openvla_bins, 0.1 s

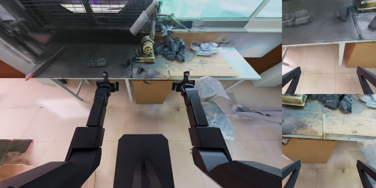R 298 -87 637, 10 -47 88, 99 -5 -13, 99. L -234 -84 639, -8 -46 89, 99 5 11, 99. Base. Camera 655, 0 -49 -87

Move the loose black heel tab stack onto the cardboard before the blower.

128 128 128 128 128 128 253 128 128 128 128 128 128 254 132 127 128
